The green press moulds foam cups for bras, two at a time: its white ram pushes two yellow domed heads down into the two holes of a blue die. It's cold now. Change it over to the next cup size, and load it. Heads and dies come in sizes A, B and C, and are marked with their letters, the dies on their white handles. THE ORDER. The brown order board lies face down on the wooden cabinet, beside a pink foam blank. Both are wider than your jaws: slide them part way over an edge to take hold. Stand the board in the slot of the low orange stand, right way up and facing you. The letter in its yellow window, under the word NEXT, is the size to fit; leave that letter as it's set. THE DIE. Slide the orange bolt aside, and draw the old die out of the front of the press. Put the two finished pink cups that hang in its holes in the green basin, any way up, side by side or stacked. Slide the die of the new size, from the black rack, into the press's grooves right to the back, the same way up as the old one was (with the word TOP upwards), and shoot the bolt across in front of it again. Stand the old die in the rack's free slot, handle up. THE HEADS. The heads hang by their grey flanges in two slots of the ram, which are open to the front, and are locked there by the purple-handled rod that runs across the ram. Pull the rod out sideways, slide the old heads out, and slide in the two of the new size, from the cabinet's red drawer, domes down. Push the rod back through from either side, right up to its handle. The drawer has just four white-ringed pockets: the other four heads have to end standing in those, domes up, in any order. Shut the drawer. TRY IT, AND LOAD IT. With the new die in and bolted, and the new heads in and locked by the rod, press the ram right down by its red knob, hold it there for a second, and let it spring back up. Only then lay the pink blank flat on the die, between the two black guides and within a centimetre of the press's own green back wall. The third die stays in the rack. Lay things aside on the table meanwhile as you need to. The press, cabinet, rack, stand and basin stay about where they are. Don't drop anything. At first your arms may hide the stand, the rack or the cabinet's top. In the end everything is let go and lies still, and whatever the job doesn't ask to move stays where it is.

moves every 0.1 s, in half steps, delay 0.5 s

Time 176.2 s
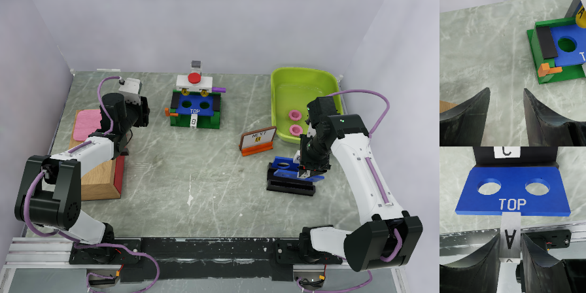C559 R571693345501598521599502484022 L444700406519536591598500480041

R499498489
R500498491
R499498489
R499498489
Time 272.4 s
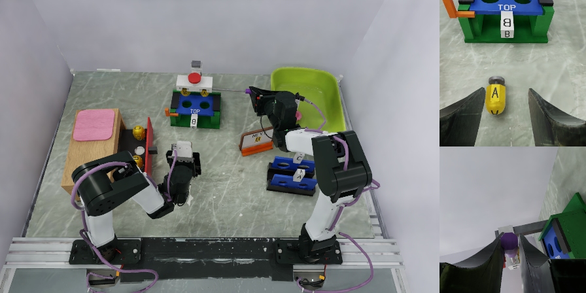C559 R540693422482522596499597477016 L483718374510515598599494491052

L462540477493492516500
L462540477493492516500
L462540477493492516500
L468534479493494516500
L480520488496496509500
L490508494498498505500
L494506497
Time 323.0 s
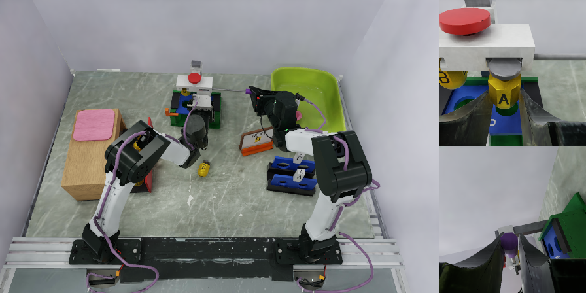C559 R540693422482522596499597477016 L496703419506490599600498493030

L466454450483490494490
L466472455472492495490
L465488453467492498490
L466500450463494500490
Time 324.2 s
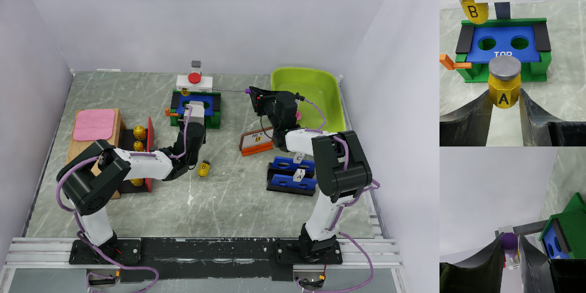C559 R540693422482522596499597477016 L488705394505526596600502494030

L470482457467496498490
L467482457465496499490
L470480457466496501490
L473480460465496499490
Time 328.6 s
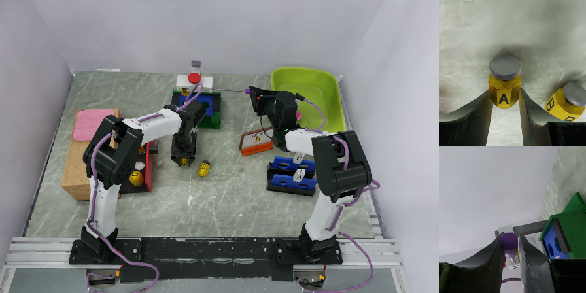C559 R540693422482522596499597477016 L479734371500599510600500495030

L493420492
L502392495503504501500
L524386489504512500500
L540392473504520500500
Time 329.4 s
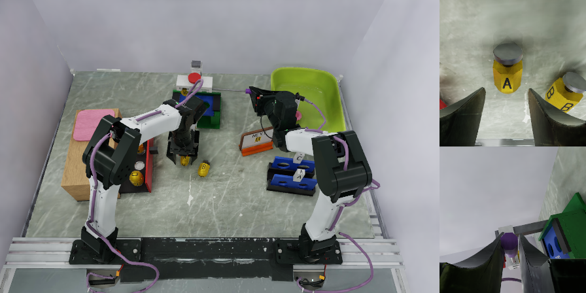C559 R540693422482522596499597477016 L478728371499600508600502494052

L534486474501520502505
L526502477499516503500
L518504483497512504500
L514508488499510503500
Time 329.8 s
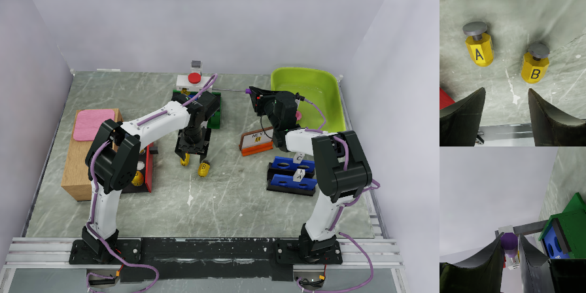C559 R540693422482522596499597477016 L490718365501600510598501479052

L512508493501508502500
L509508495501506502500
L510512497
L508514498
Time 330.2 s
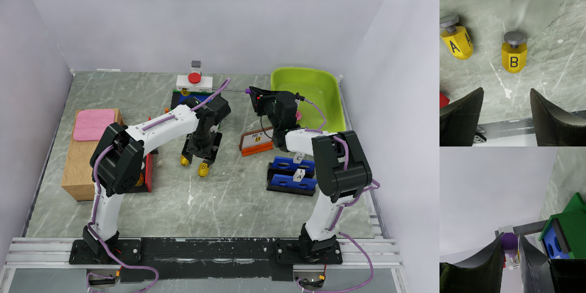C559 R540693422482522596499597477016 L493718363502599510596501473057

L507516496
L505516497
L504514495
L501512493
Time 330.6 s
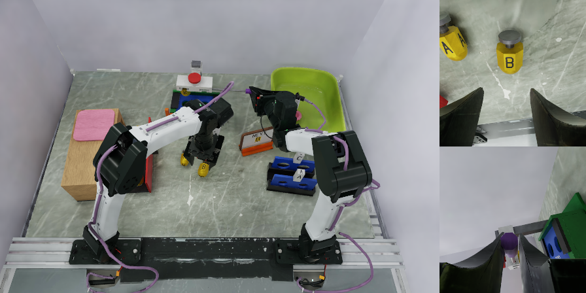C559 R540693422482522596499597477016 L494719362501600509596502471057

L501510493
L500508491
L501508493
L501508493
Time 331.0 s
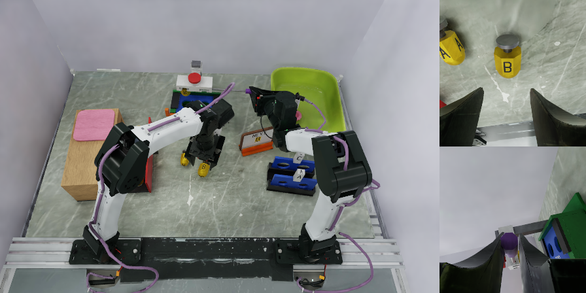C559 R540693422482522596499597477016 L495721362502600510596501470057

L500508491
L500508491
L500508491
L500508491
L500506491
L501506493
L501502497
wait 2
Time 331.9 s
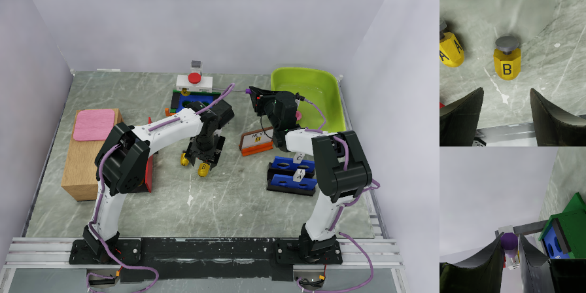C559 R540693422482522596499597477016 L495721363502600510595501470057

hold
L497506499
L497510499
L496522497
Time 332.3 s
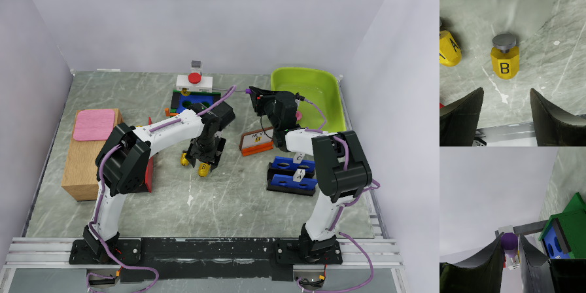C559 R540693422482522596499597477016 L496722361501600509595501469057

L495532496500498500500
L497540495
L501538497
L504532503
L506520503
L506516503
L505516502
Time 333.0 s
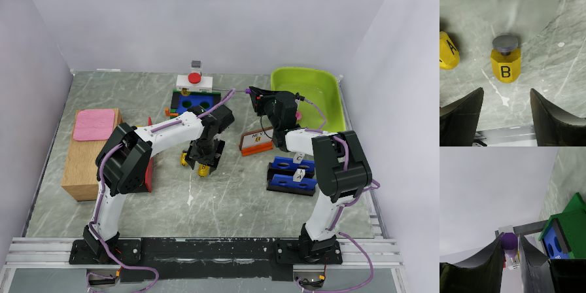C559 R540693422482522596499597477016 L495725361501600508595502469057

L503518501
L502520499
L503518501
L503516501
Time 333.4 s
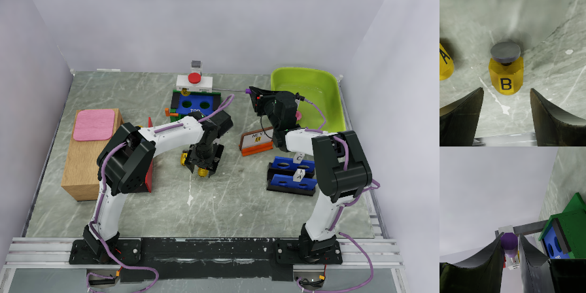C559 R540693422482522596499597477016 L494730360501600508595502469057

L503512501
L500508500
L500504500
hold
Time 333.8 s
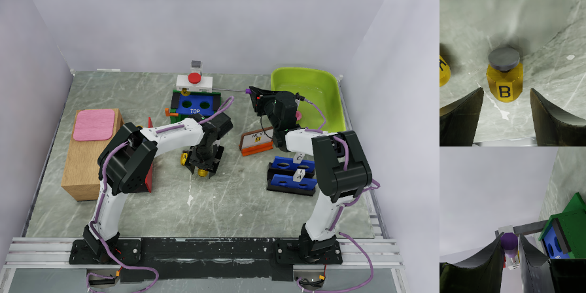C559 R540693422482522596499597477016 L494732360501600509595502469057

hold
hold
L500496500502498499460
L500492500502498499460
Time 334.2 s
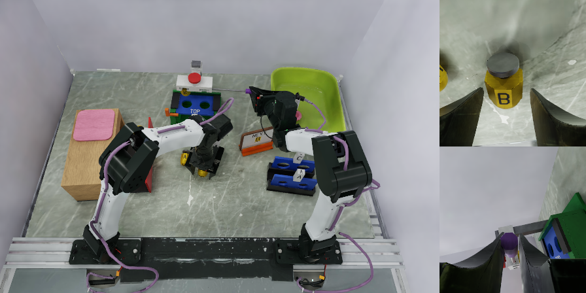C559 R540693422482522596499597477016 L495734360501600509595502469057

L500472500503498498460
L501452502506498499466
L501426502510498497466
L500398504514500497466
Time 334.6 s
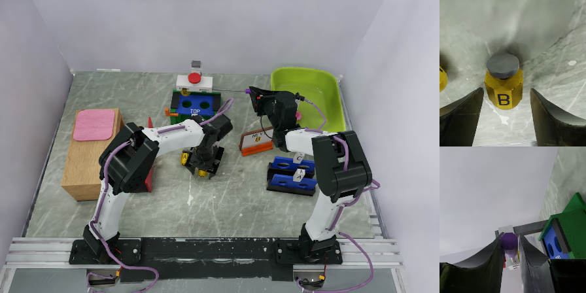C559 R540693422482522596499597477016 L495734360501600509595501469051

L502378515526498493490
L506368531536494487490
L505378545547490485490
L501396555554486486490
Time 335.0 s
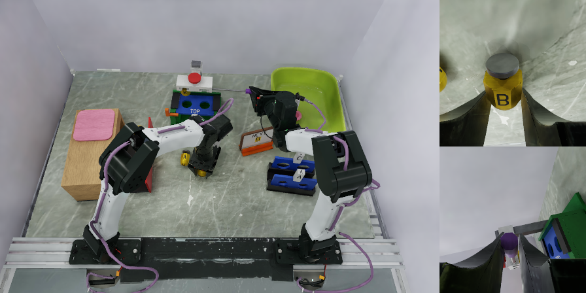C559 R540693422482522596499597477016 L495734360501600509595502469035

L497416561559484488490
L496428564561484487490
L500426571565482485490
L505418579570482482490
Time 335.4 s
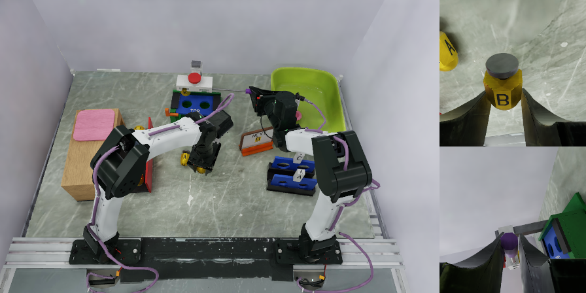C559 R540693422482522596499597477016 L494724360503599516595502468035

L508412585573480480490
L511406585576480476490
L510404588576480476490
L510400588576480476490
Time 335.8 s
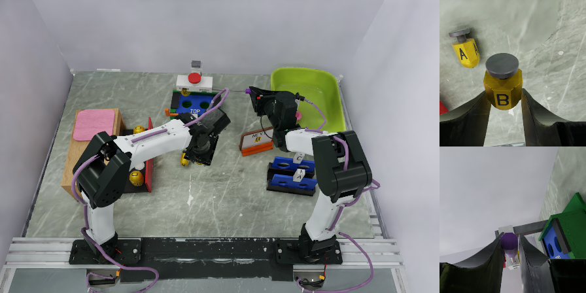C559 R540693422482522596499597477016 L493717365504593536596506473035

L510394588578480475490
L507388587579480477490
L505388584578482475490
L507386583576482476490
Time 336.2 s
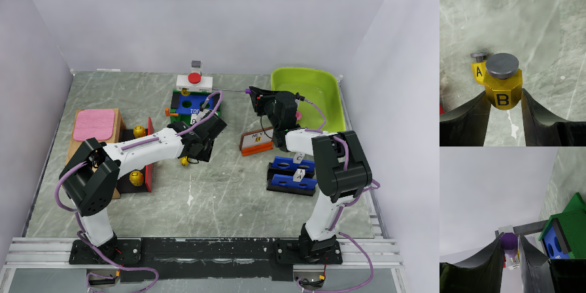C559 R540693422482522596499597477016 L492713371505581558597509479035

L508392580572484476490
L509398578568486478490
L507412574562490479490
L507430570557490482490
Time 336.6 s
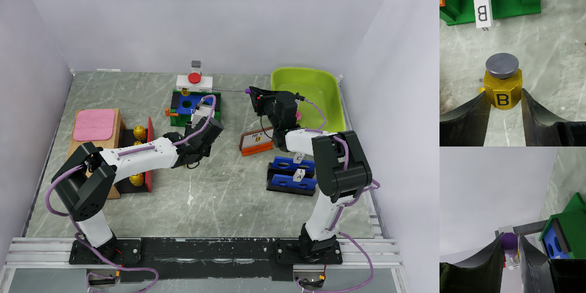C559 R540693422482522596499597477016 L492710379505563577599508487035

L505446566551492485490
L500448566550492486490
L496442566550492484490
L496438564550492484490
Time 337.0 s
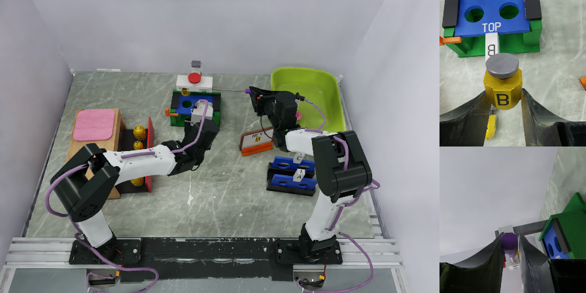C559 R540693422482522596499597477016 L493705387506542591599506491035

L497436561552492483490
L496438559550492484490
L497434557549494482490
L497430557548494480490
